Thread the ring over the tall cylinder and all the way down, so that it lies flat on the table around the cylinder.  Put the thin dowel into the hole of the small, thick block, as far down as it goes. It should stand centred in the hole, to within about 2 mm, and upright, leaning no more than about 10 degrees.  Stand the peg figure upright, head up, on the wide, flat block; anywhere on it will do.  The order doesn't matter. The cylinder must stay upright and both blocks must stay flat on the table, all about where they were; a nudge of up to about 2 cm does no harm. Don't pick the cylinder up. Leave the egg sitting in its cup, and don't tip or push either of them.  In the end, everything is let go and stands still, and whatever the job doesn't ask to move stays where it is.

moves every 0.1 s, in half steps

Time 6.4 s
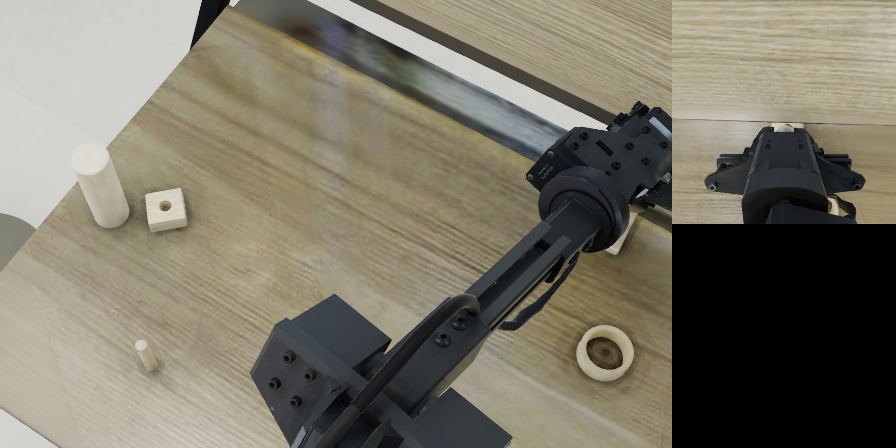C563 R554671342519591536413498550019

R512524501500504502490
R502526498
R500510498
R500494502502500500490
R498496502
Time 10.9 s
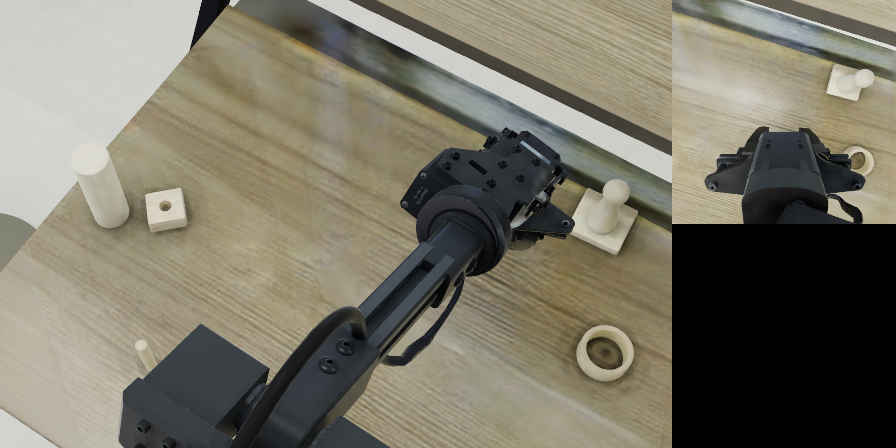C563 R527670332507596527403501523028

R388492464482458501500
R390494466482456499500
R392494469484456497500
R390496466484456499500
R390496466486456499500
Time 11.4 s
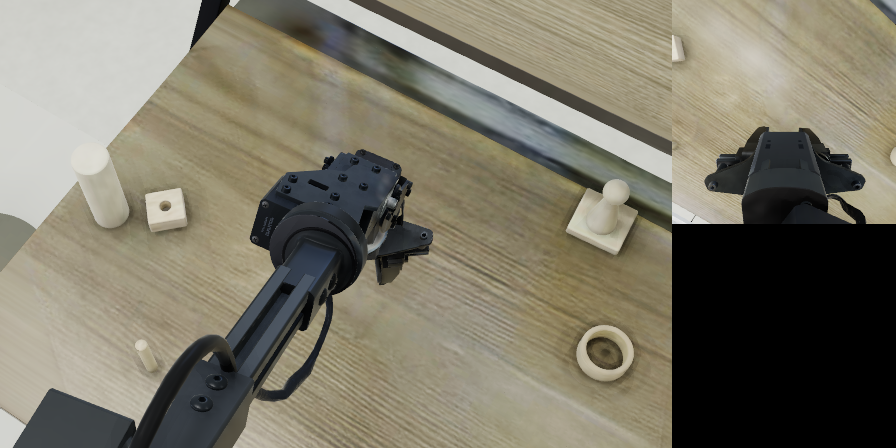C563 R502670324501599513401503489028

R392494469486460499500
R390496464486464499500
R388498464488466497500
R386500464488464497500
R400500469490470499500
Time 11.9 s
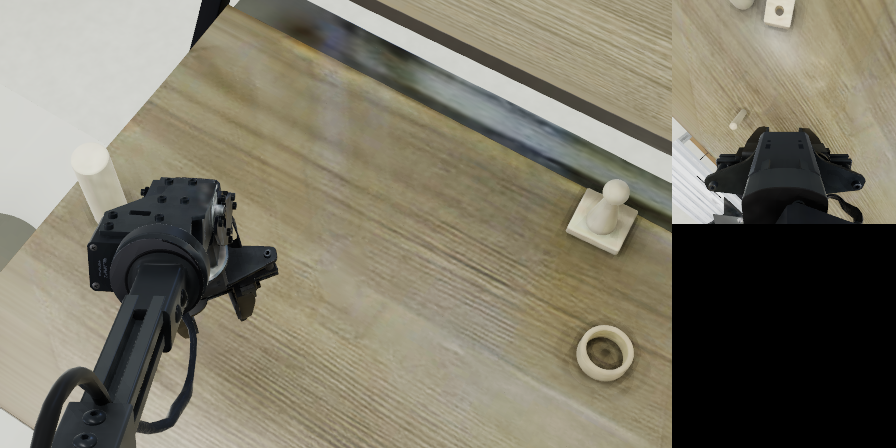C563 R477671316500600501408500461028

R414500472492478499500
R441510480496484498500
R461520489500488498500
R480520493
R492514495
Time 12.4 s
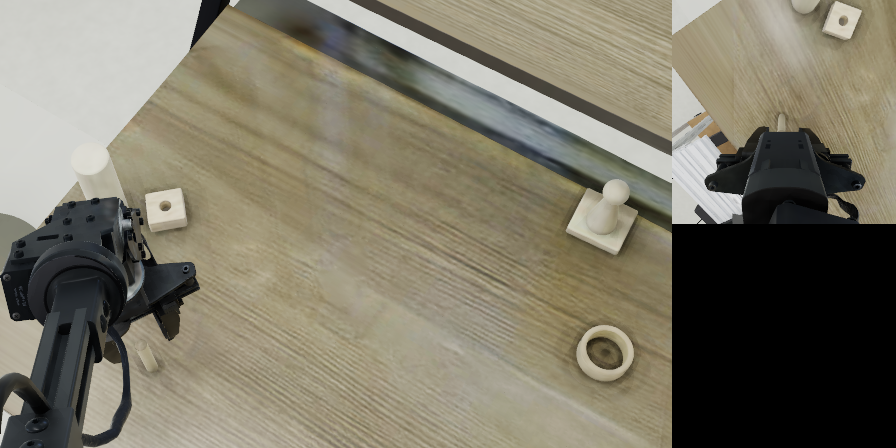C563 R466673313500600500412500452028

R498508496
R500502500500500502500
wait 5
R498508498
R496516494498498498500
R497524492
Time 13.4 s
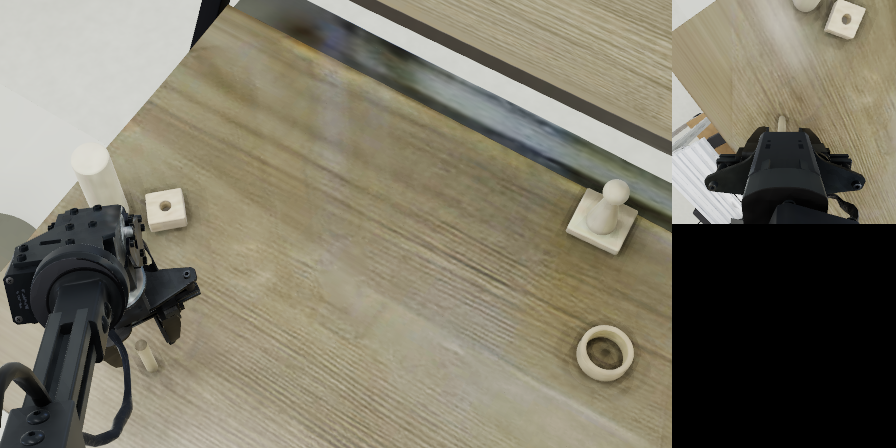C563 R466675313500600500412500452028

R496526494
R498524496
R498522496
R498516496
R498512496
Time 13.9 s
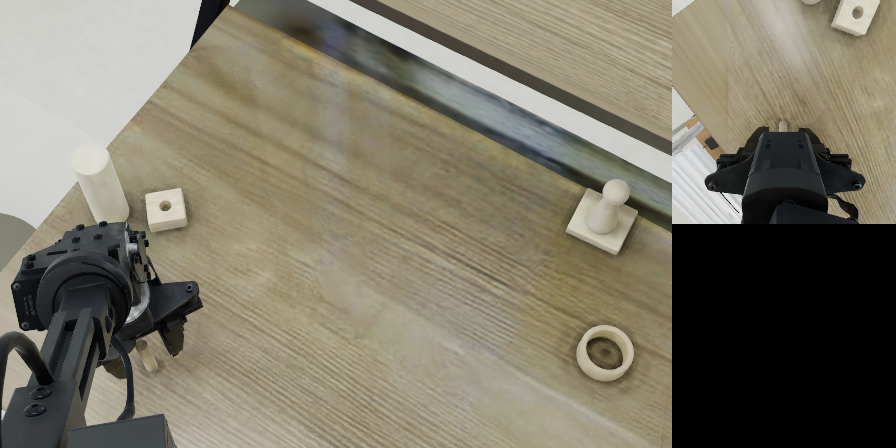C563 R466680313501600499412500452028

R500504500
R502500502500502500500
R500498502502502500472
R500500500500502500472
R500500500500500500485
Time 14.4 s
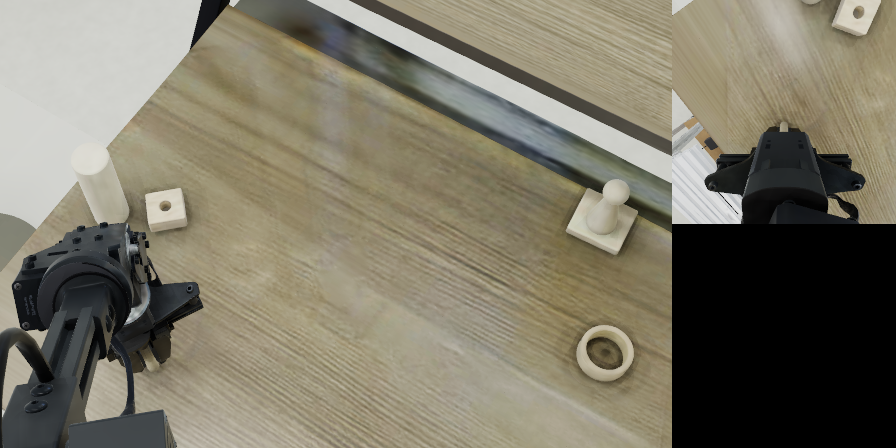C563 R466680313501600499412500452007

R500500500500500500493
R500500500500502500493
R500500500500502500493
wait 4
R505482514504498500493
R510464529506494498493
R508470553514486497493
R507480571520478497493
R507484577522472498493
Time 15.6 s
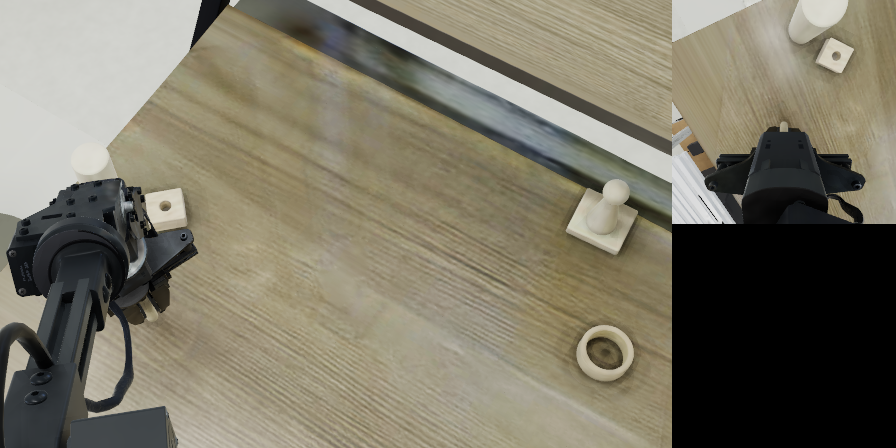C563 R466676323501600509420506441007

R509484577522468496493
R505482577524468498493
R503482576524470500493
R505488567520478499493
R508490563516484499493
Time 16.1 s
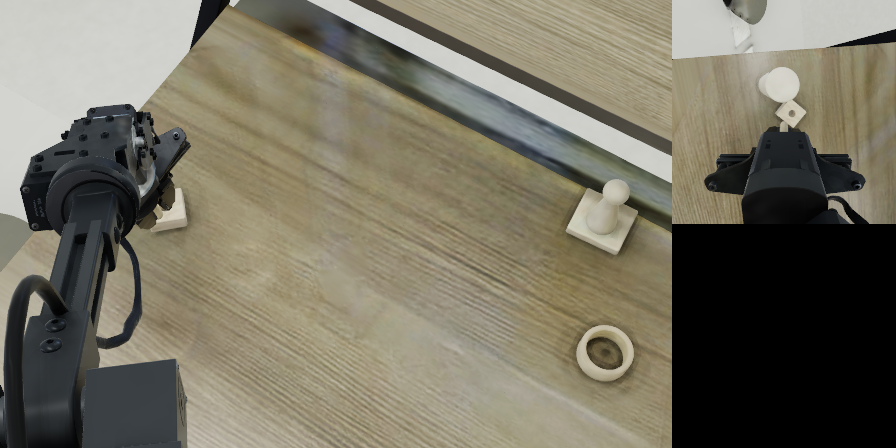C563 R466672341498596528440521423007

R507500543510490501493
R504512528506496500493
R506520506498500500493
R505524490494500500493
R502510494
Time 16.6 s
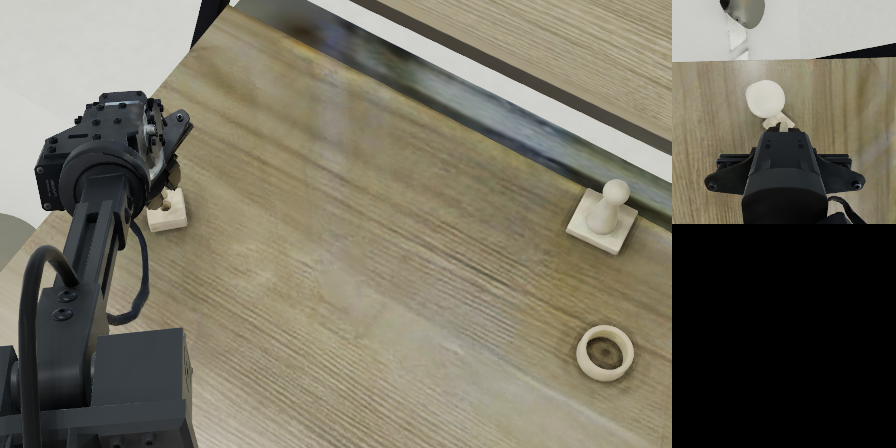C563 R466674345497595530443523421007

R500498500500500500493
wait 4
R500510498
R500520498
R502520498
R500520496
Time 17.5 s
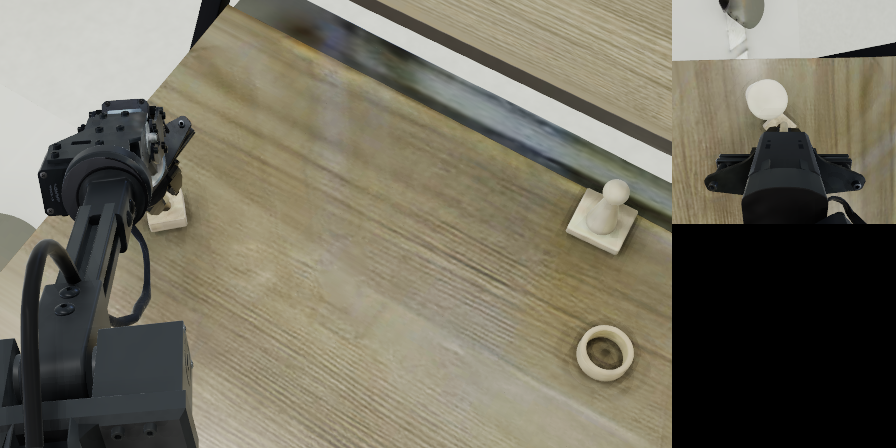C563 R466677345497595530443523422007

R501516490494502500493
R501512484490500499493
R500504494492500499493
R500498504
R500502502
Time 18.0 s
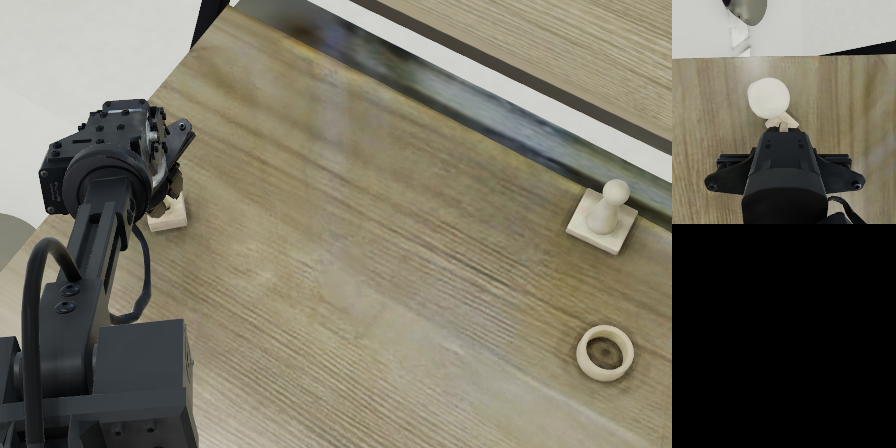C563 R466677344498596528443522421007

R500504498
R500504500486500499493
R498506502476500498493
R497508510474500498493
R497508512476500498493
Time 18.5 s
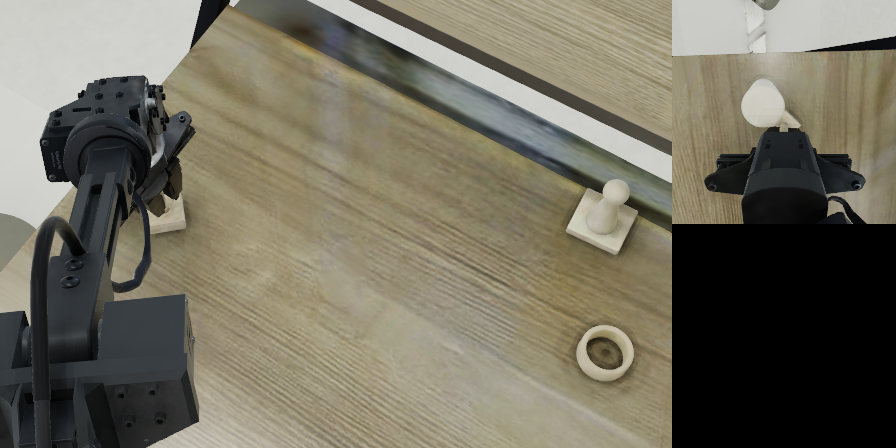C563 R466678345499599513443510418007

R497510510478500499493
R499510508480500499493
R500510506484500499493
R500508504490500499493
R500504502
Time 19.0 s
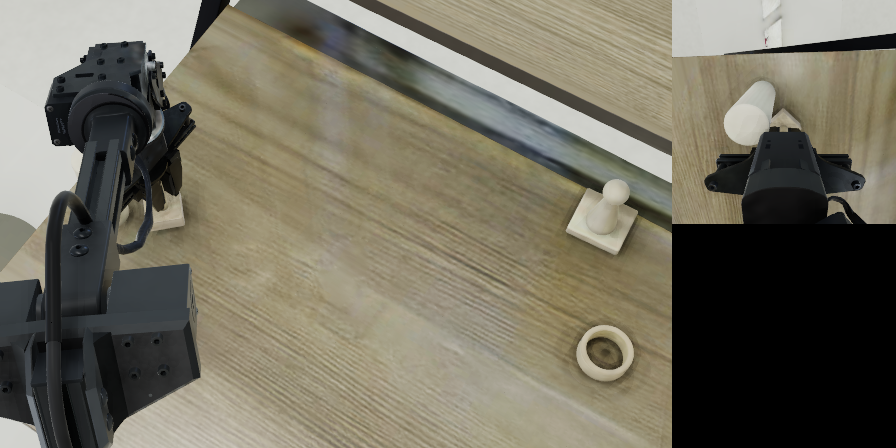C563 R466679346500600500443500418007

hold
hold
hold
hold
hold
R500500500500500500515
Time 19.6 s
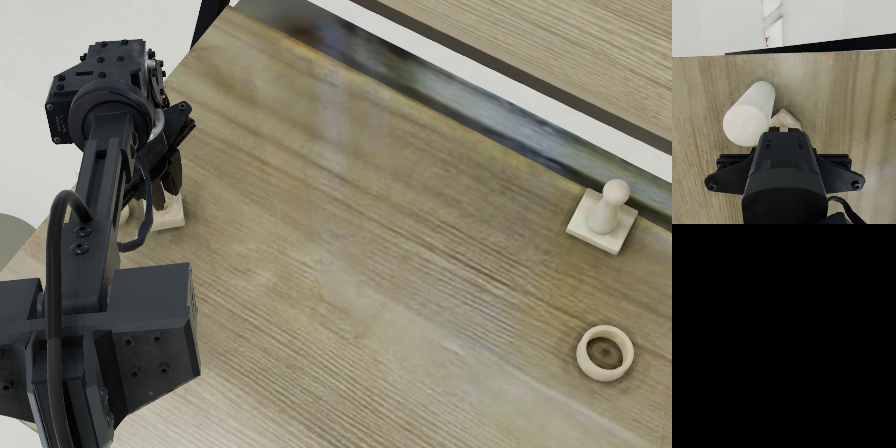C563 R466679346500600500443500418007

R500502500500500500515
R500500500500500500511
hold
hold
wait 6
R512474501502500498500
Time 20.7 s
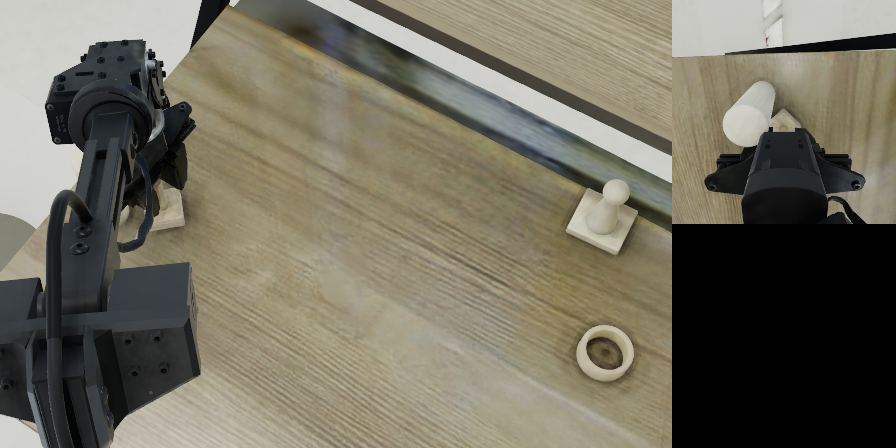C563 R466680346500600499443499418021

R524450502502498494500
R555464482495500490530
R585480464489504485530
R607492455483508481517
R617494454480508477500
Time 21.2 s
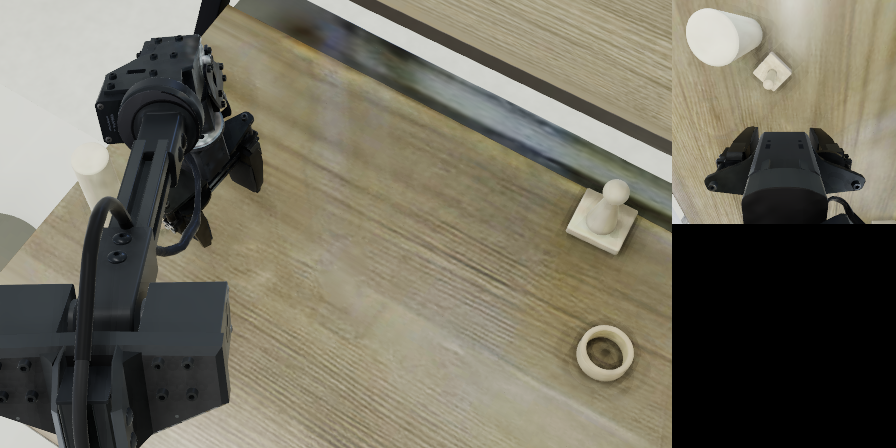C563 R482676339511599488441497419050

R619494462480510473500
R619498464478510470500
R615500460476512470500
R613500458476516468500
R613502458476516468500
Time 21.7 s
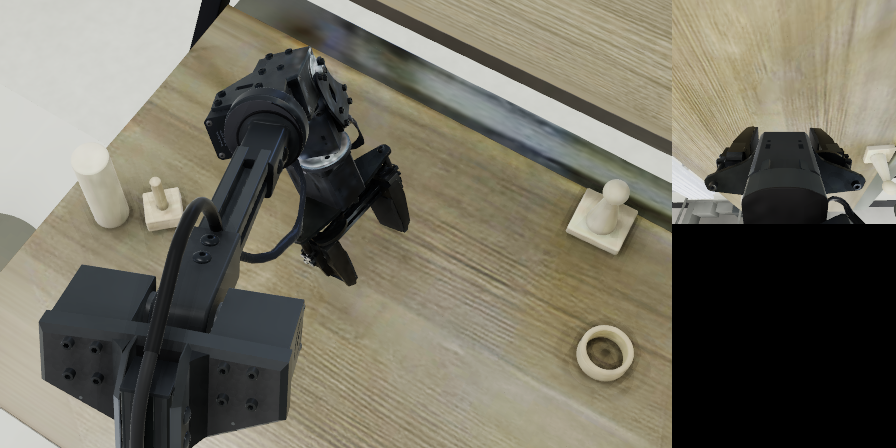C563 R507674331533589469436497423050

R611502457474514470500
R611502455474512470500
R613504454474512470500
R616504452476510474500
R614506452477508478500
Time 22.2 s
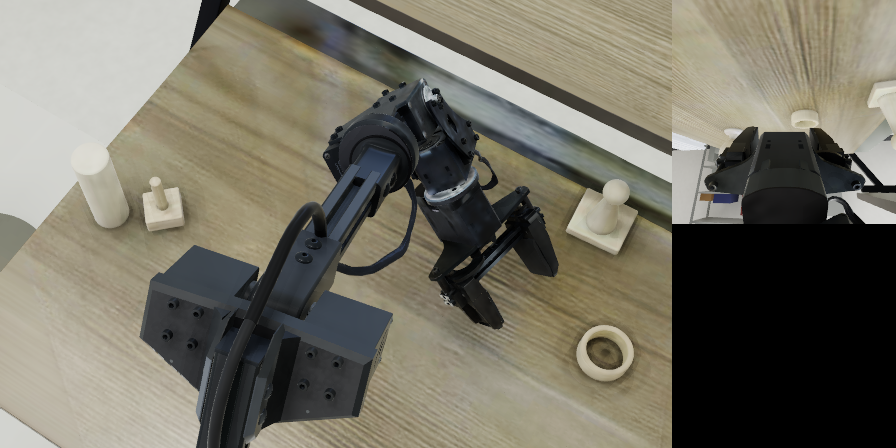C563 R534674321551569449429499429050

R601506457481508483500
R585506462485506487500
R562514476495504490500
R543520487503502492500
R522518496
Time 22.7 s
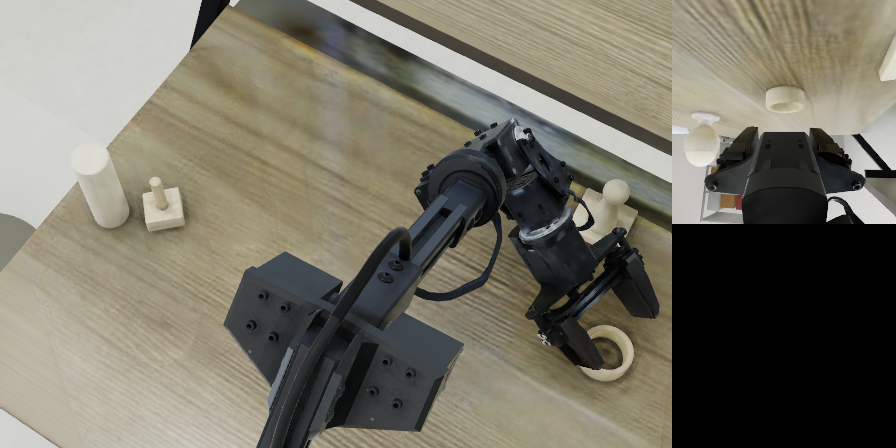C563 R553677314555557439426500433050

R510514499
R502508502500498500500
R498502502
hold
R500498504
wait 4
R500506506
R499516510504500500500
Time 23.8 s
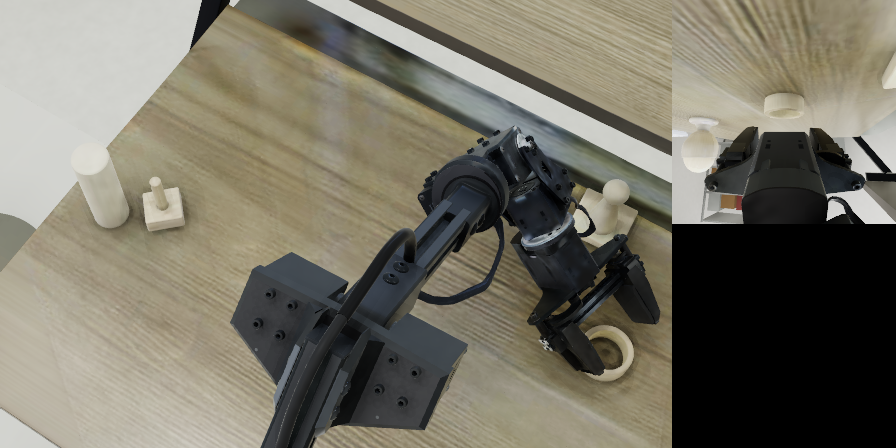C563 R553679314555557439426500433050

R502522506502498498500
R502524502
R502522502
R502522502
R502518502
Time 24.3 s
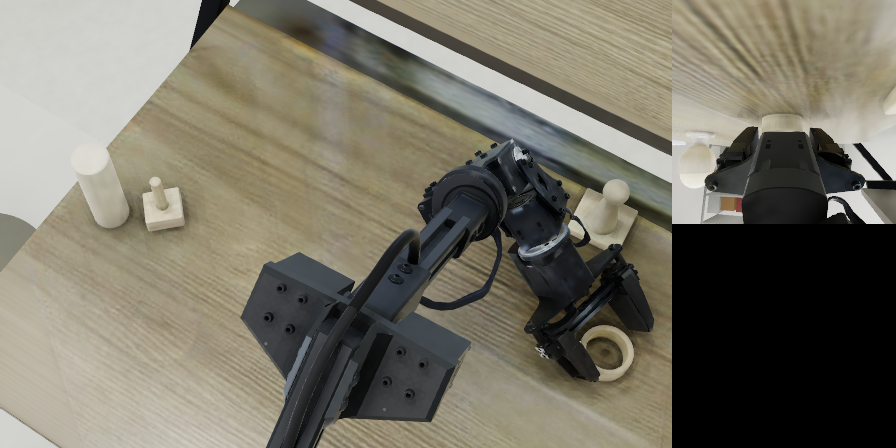C563 R553684314555557440426501433050

R502512502
R500504500
R498502498498500502500
R498502498498500502460
R498500498500500500460
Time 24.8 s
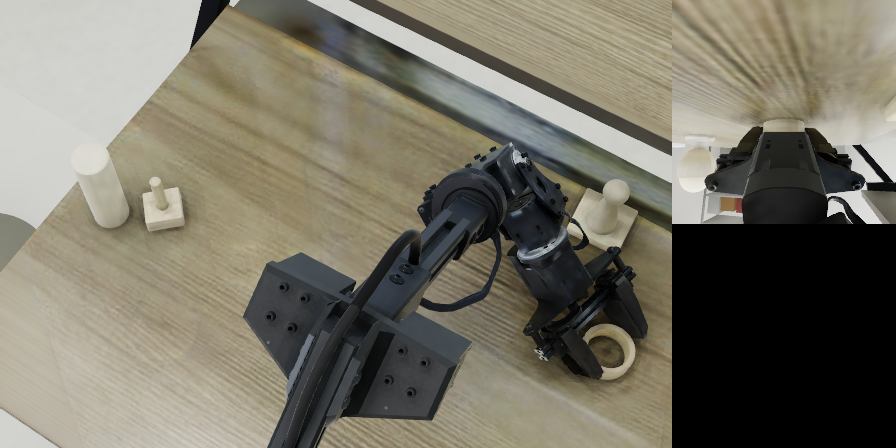C563 R553685314555557440426501433039

R498502500500500500462
R500500500500500500462
R500500500500500500462
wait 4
R482484503498498502490
R462470505496496506490
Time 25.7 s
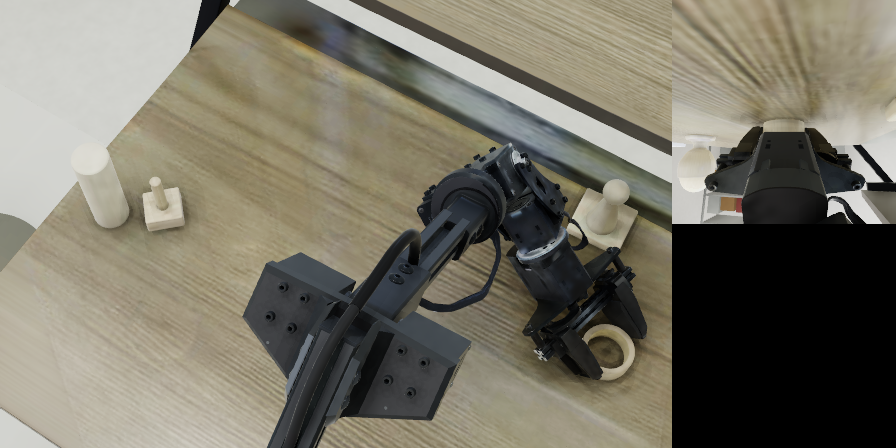C563 R553684313555557439426500432039

R433468517500492506490
R414462532506488502490
R399464543510478507490
R391468547509472509490
R386464548507466511490
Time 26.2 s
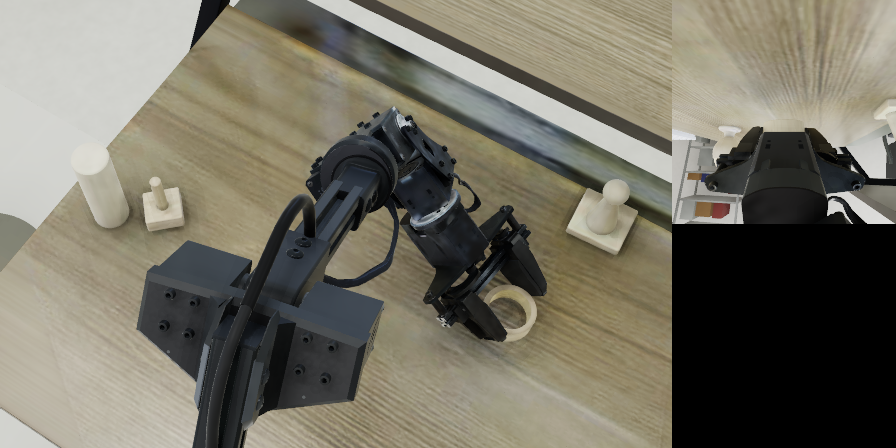C563 R532678320560561449437497422039

R383462546507464513490
R383464544507462515490
R385464542507462515490
R385460542507466513490
R385454542507466513490
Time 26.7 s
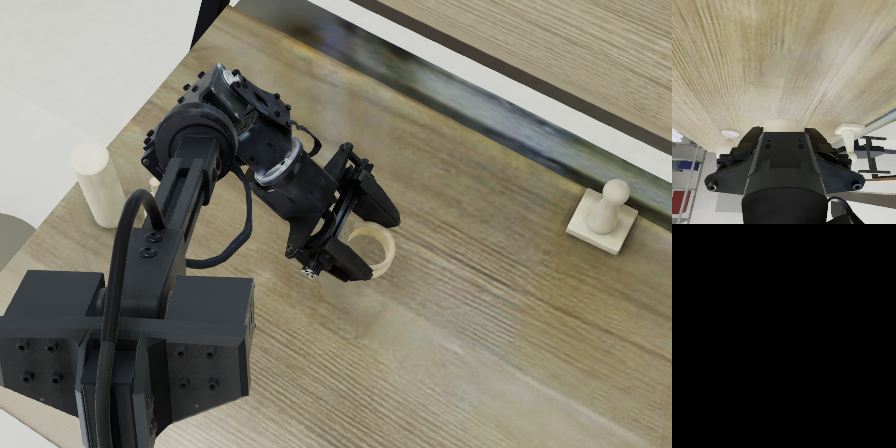C563 R506670330565570470462495408039

R383456542507466513490
R383460540507466513490
R383468538505466512490
R381476534503468512490
R381474534503470510490
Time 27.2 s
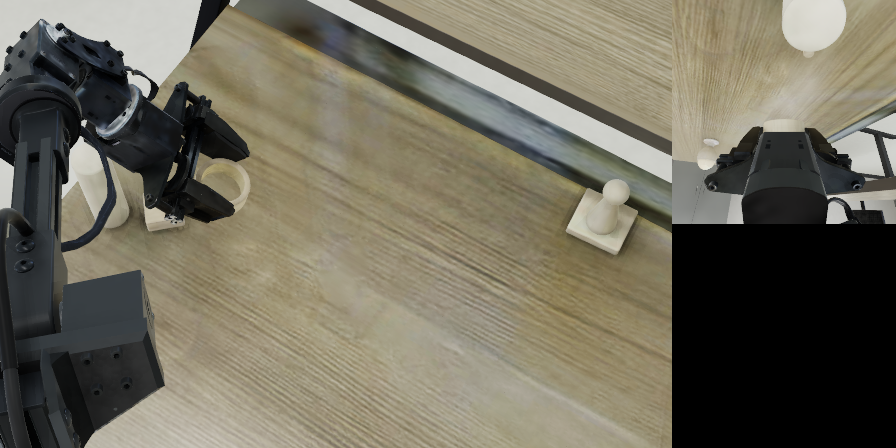C563 R479662340562578491488498401039

R379472534501470510490
R396478529501478508490
R410486522500484506490
R439500514500490504490
R457510509
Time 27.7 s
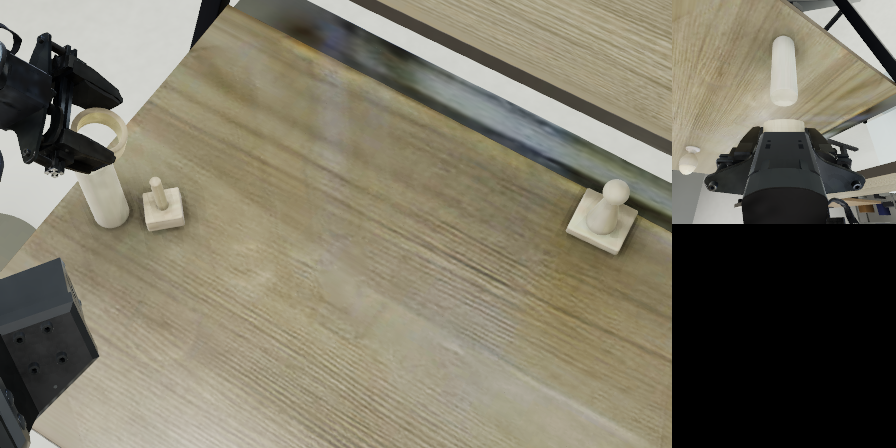C563 R459657347559581502502501400039

R476520500
R488528497498498502490
R496514500
R500500500
hold
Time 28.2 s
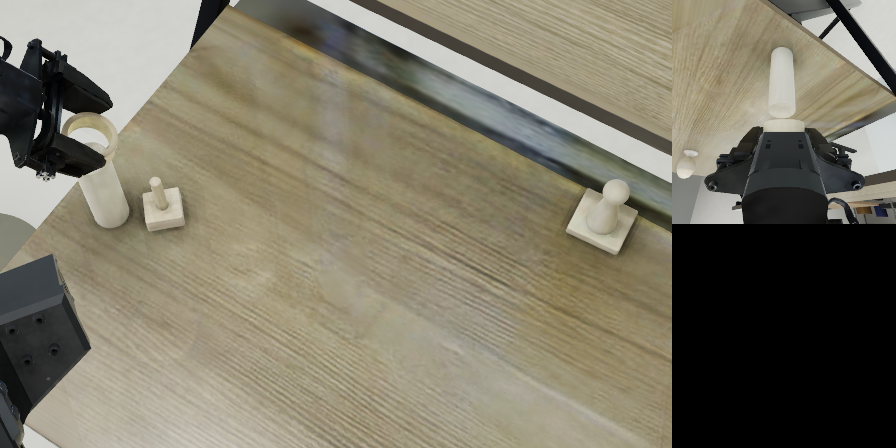C563 R458660347559581502503501400039

hold
hold
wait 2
R502506498
R504512498500500498490
R504514498
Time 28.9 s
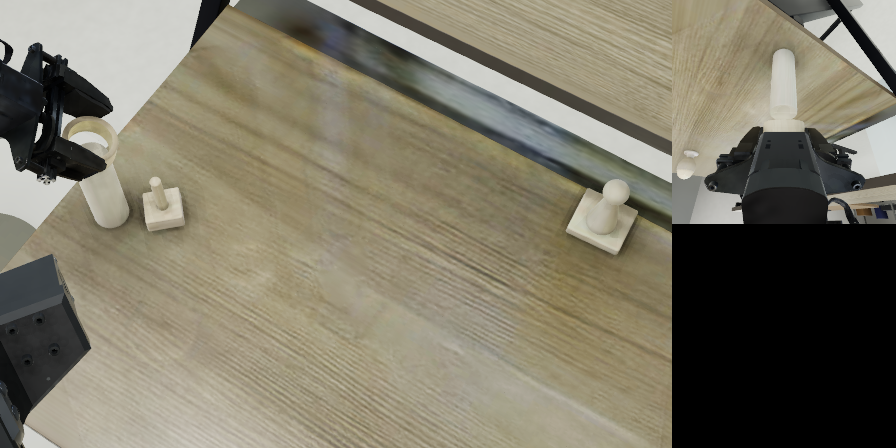C563 R458661347559581502503500400039

R504516500
R504512500
R498512498
R492512499
R492510499
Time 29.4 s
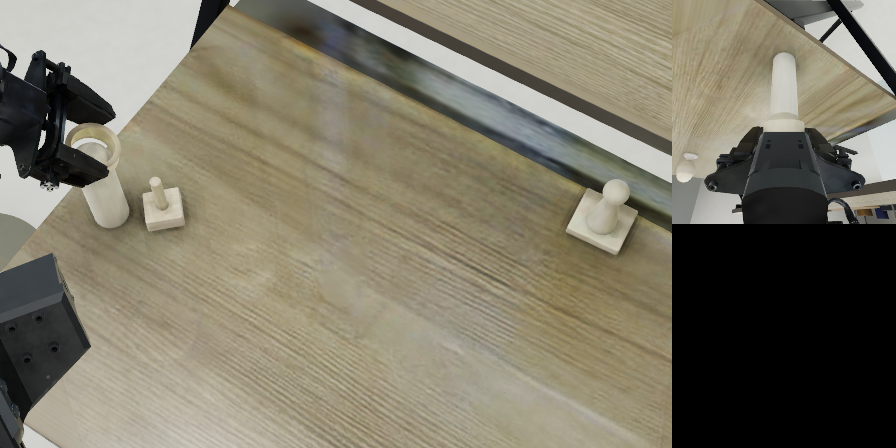C563 R458663347559581501503500400039

R494502502
R492492503502500498490
R492494501
R488498501502500500490
R488502497
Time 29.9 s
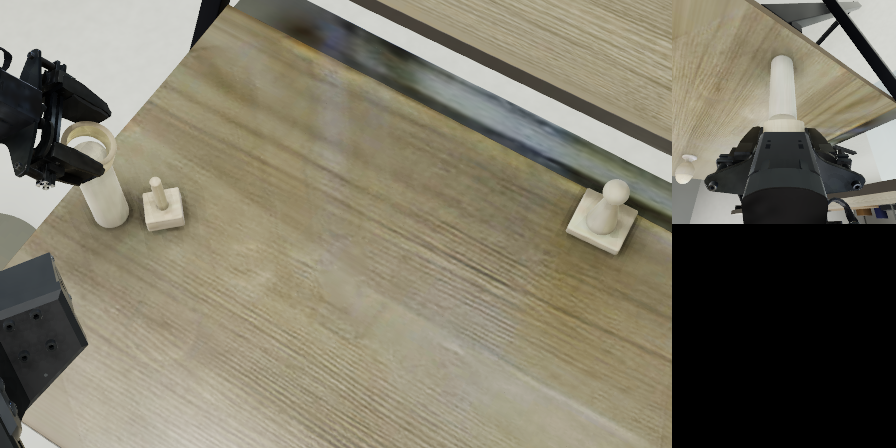C563 R457663347559581502503501400039

R494502500502500494490
R496502502503500486490
R496502502501500480490
R494506502502498476490
R492508499502498474490
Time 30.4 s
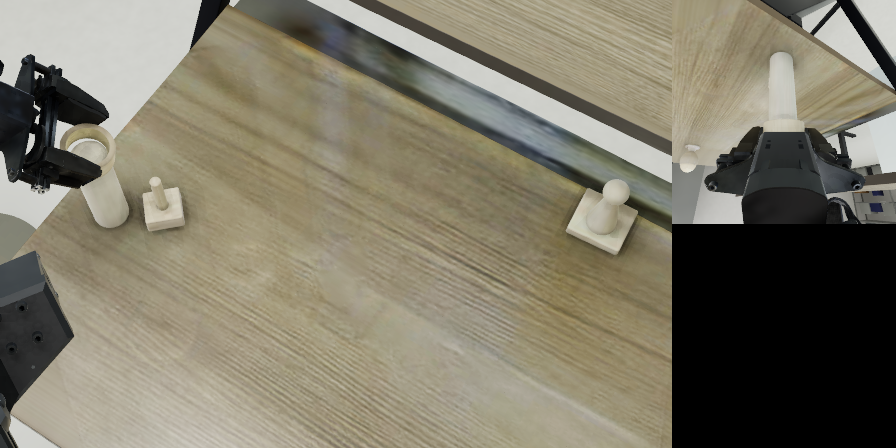C563 R457663347567574502502501400039

R492508499502498474490
R492510499502498476490
R494512500501500478490
R494514500501500482490
R494516502501498484490
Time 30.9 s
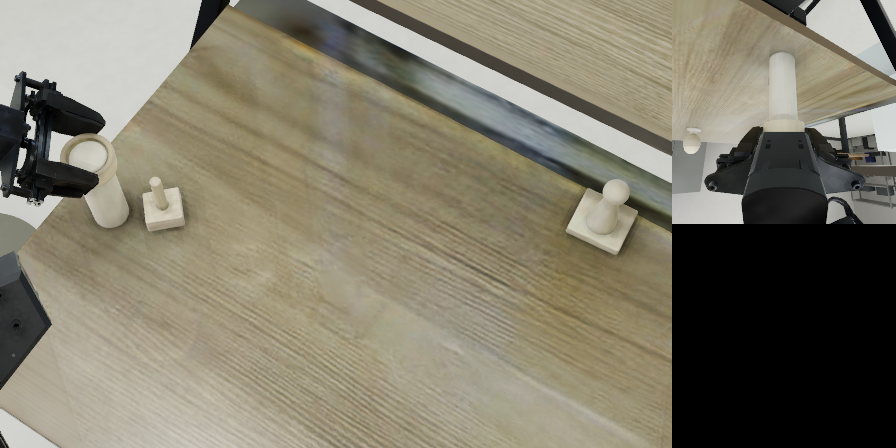C563 R456666347580560503503501400039

R496510500501500488490
R494510498500500496490
R494512498
R496512500500498500490
R496516498
